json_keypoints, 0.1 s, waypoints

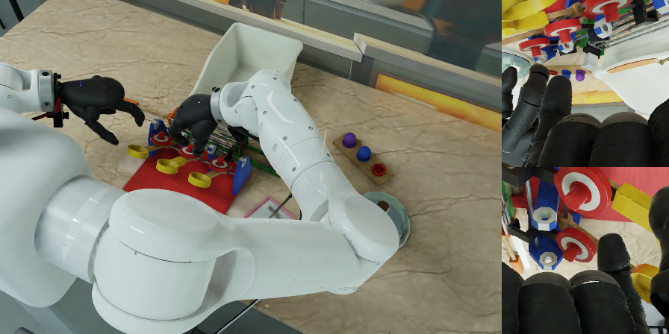R 365 -3 148, -40 9 -91, -44 -89 11, 25, tips -26 -124 195, -20 -162 189, -18 -125 116, -7 -127 104, 11 -118 94. L 323 127 182, -17 -65 -74, 94 -34 7, 50, tips -24 122 213, -17 177 196, -20 130 109, -8 128 98, 9 125 91. Camera -151 -400 964, 52 26 -81, 44 -90 0
{"right": {"points": [413.0, -13.5, 257.4, 374.7, 17.1, 145.6, 355.0, -23.4, 150.4], "thumb": [-25.9, -124.1, 195.1], "index": [-19.6, -162.5, 188.7], "middle": [-18.0, -125.3, 116.2], "ring": [-6.6, -126.5, 104.3], "little": [11.1, -117.7, 93.6]}, "left": {"points": [343.7, 204.3, 270.8, 355.8, 114.7, 184.5, 289.8, 138.4, 179.2], "thumb": [-23.8, 121.6, 212.6], "index": [-17.4, 177.5, 195.7], "middle": [-19.9, 129.6, 108.7], "ring": [-7.7, 128.1, 98.2], "little": [8.5, 125.2, 91.3]}}

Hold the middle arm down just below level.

{"right": {"points": [398.7, -19.5, 263.5, 376.1, 5.3, 147.0, 361.4, -26.5, 148.3], "thumb": [-22.5, -128.3, 193.0], "index": [-17.1, -158.5, 186.7]}, "left": {"points": [321.8, 176.9, 263.4, 348.5, 90.5, 176.6, 279.0, 108.9, 167.1], "thumb": [-22.2, 122.7, 212.2], "index": [-16.3, 176.0, 195.2]}}
